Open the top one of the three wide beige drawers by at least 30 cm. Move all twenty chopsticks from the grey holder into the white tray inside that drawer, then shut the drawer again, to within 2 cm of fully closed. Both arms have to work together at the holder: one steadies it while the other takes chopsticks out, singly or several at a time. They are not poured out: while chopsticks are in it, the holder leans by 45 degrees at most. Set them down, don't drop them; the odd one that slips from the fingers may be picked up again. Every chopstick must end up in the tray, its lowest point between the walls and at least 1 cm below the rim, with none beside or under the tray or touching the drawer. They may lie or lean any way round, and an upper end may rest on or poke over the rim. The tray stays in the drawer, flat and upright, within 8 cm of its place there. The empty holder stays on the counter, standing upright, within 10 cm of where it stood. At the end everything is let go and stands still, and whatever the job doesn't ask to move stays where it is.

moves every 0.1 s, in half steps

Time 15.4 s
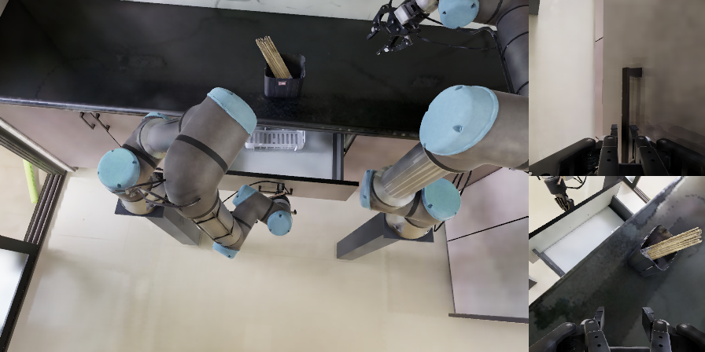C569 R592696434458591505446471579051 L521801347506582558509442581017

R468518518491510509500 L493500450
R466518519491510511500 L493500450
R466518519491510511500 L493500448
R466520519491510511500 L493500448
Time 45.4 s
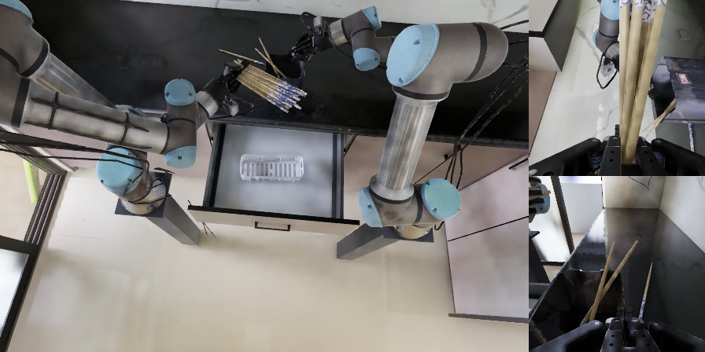C569 R528735459418557504505500600004 L490706424561504579501600494008

L452526444503498494492
L467518466
L482512482
L489506491
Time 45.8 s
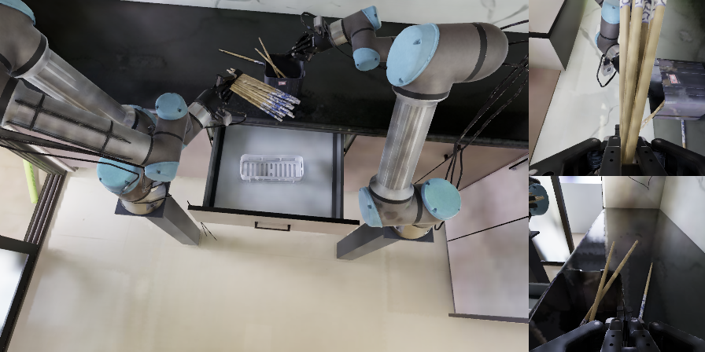C569 R528735459418557504505500600004 L486709419560502580503600495008

L496504497
hold
hold
hold
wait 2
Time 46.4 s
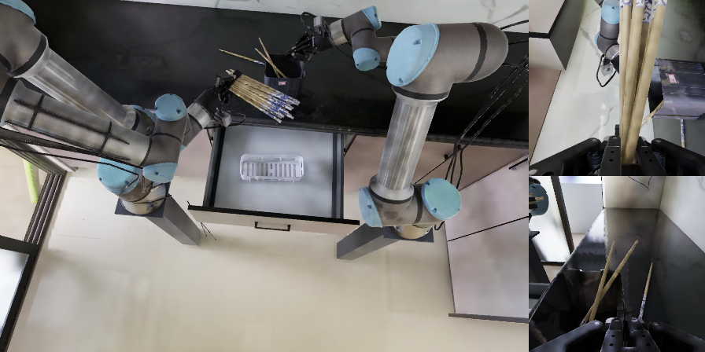C569 R528735459418557504505500600004 L485709419560502580503600495008

hold
hold
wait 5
L506502499500496498492
L512504496502490498492
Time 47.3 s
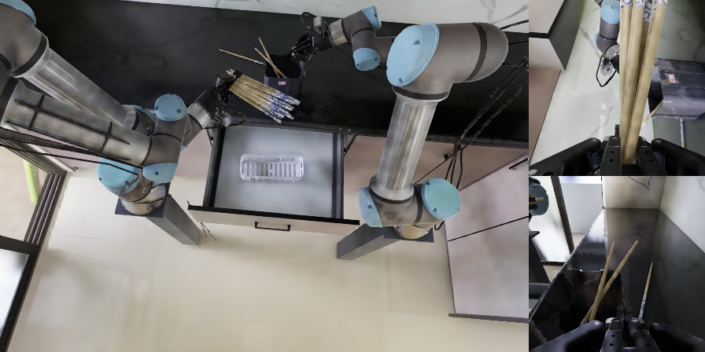C569 R528735459418557504505500600004 L485709419560502580503600495008

L519508493504484497492
L527516488506478497492
L530528480506474497492
L529542472504468497492
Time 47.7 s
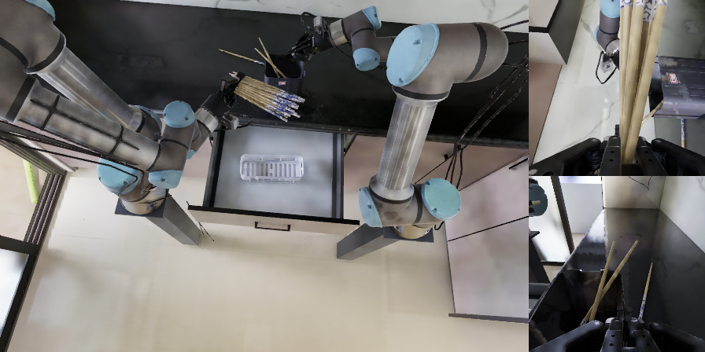C569 R528735459418557504505500600004 L488711418553499585505600498008

L525560458502464500492
L519580445498460500492
L511600430494458503492
L499622415489456506492
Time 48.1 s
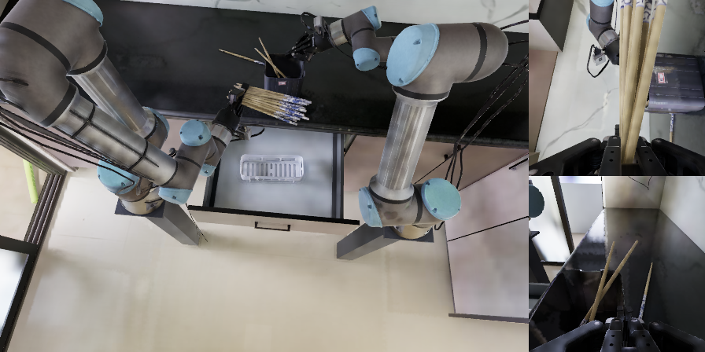C569 R528735459418557504505500600004 L491719412539500592505600498008

L487642403483456508492
L475658390477456511492
L464672382474458514492
L455680375470462516492
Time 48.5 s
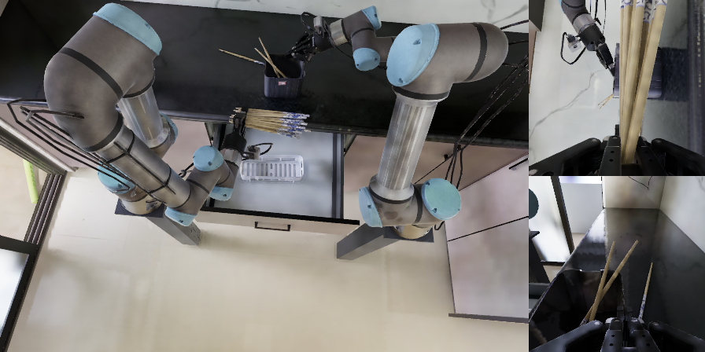C569 R528735459418557504505500600004 L489734402524506597503600493008

L447680374468466518492
L443676376468470518492
L442662385470474518492
L444644398472478518492
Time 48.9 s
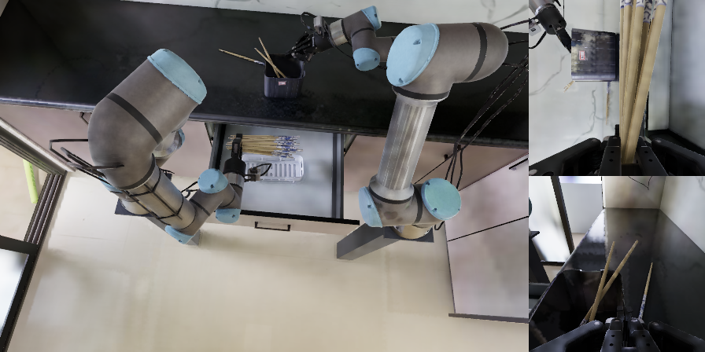C569 R528735459418557504505500600004 L483755387509520598497598480008

L452618416476484515492
L463586436481488511492
L476556459489492508492
L485532476493496505492
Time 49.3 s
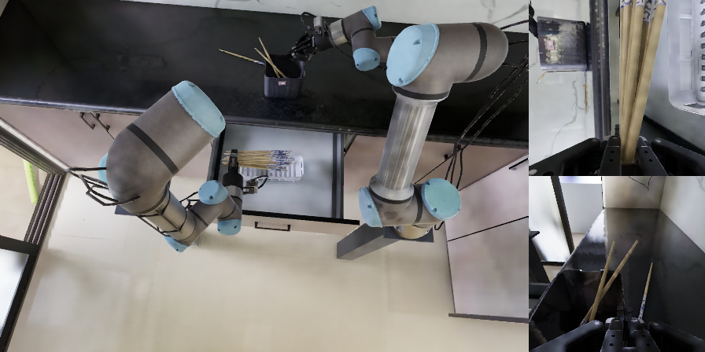C569 R528735459418557504505500600004 L478769378501529596493595471008

L492516487
L495508493
L497504496
hold
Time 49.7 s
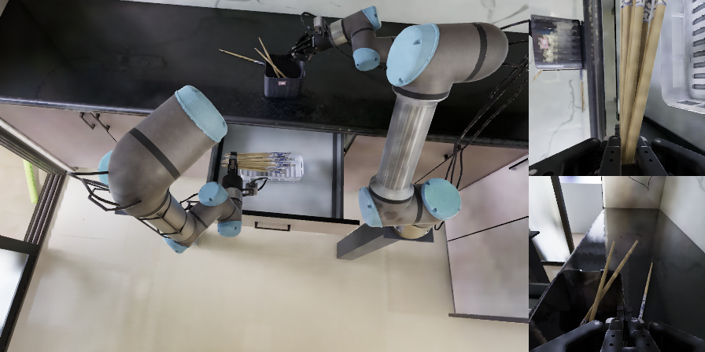C569 R528735459418557504505500600004 L477771376500531595493595469008

hold
hold
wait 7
L500510502491500509492
L498520502480500519492
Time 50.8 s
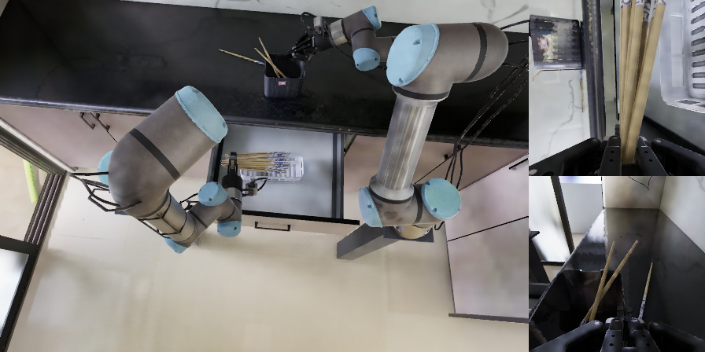C569 R528735459418557504505500600004 L477771376499532595491594468008

L497534504469498528492
L497542504462496535492
L498534502467496529492
L499534504462494521493
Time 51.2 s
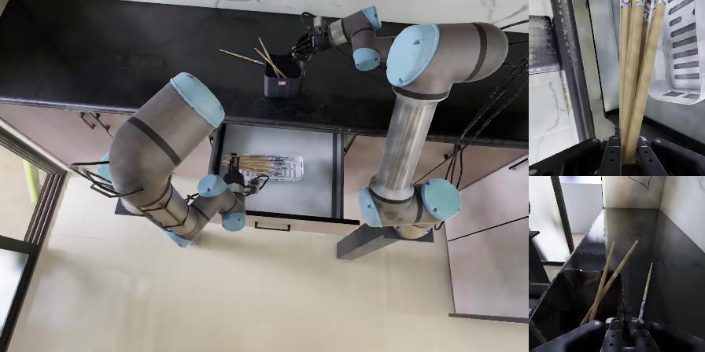C569 R528735459418557504505500600004 L476775377493543590480588456008

L499534506457492514493
L499532510451488511492
L500532514444486507492
L500530518443484508493
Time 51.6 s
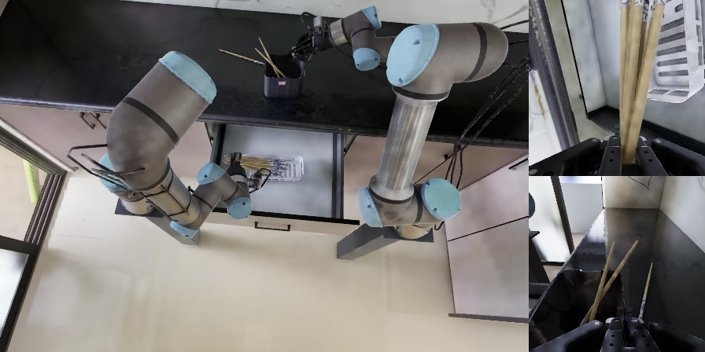C569 R528735459418557504505500600004 L476779378487557581478578442007

L501530522441484508493
L503532522441484508493
L503532524439484508493
L504538516444484505493
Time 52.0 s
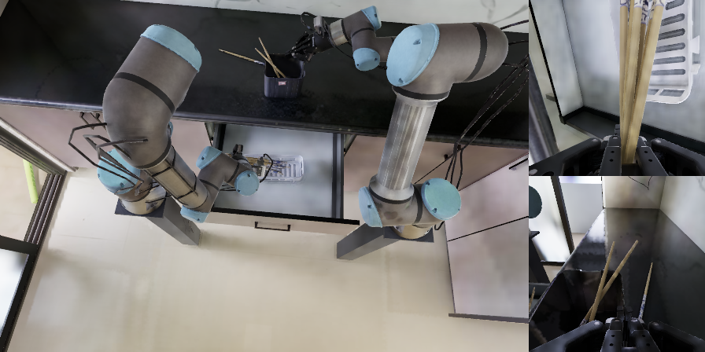C569 R528735459418557504505500600004 L476783381478576562480558421007

L503542510448486505493
L504544503454488504493
L502536500466490504493
L501538496468492504493
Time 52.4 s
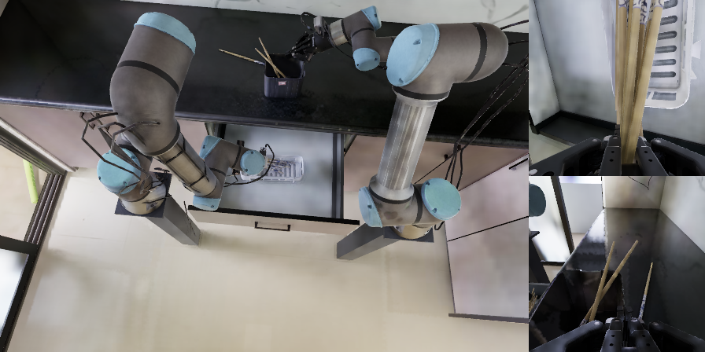C569 R528735459418557504505500600004 L476788381474585546484543411007

L501540494470490504493
L503544490468490504493
L503540490472490504493
L502536488480494503493
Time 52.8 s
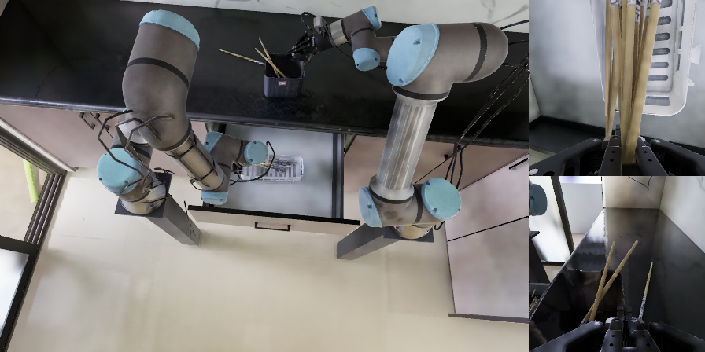C569 R528735459418557504505500600004 L476793380471590533487531406006

L500532488486496502494
L501528490492498501494
L499524492
L499518494
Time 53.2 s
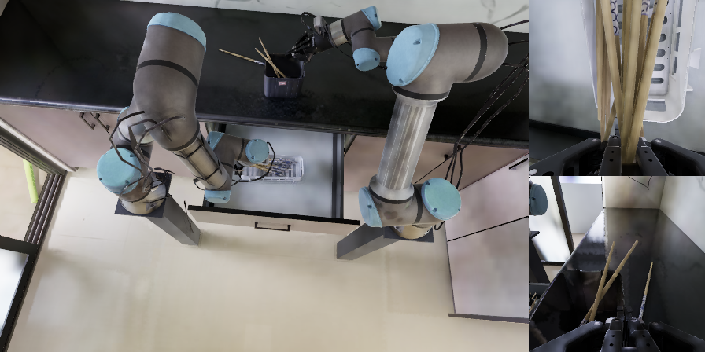C569 R528735459418557504505500600004 L476796380470591529488527404007

L499512496
L500508498500500500533
L500504498500500500532
L500502500500500500532
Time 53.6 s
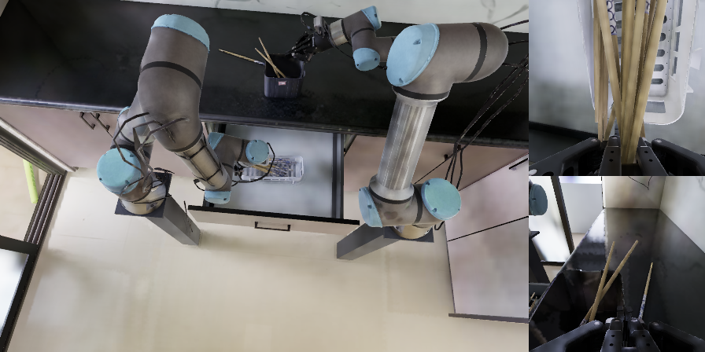C569 R528735459418557504505500600004 L476797379470591529488526404008

L500502500500500500532
L502502500500500500523
L502500500500500500508
hold
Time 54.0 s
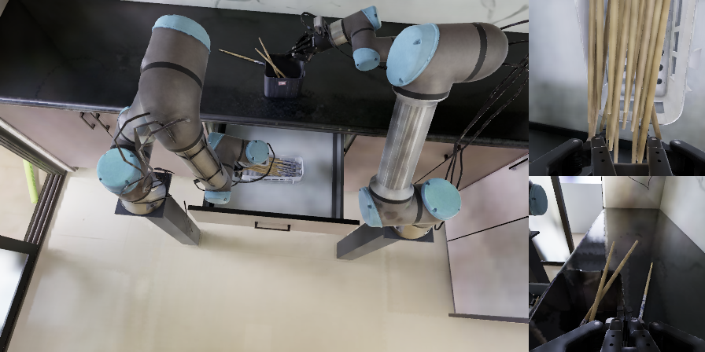C569 R528735459418557504505500600004 L476798379470591529488526404040

hold
hold
hold
hold
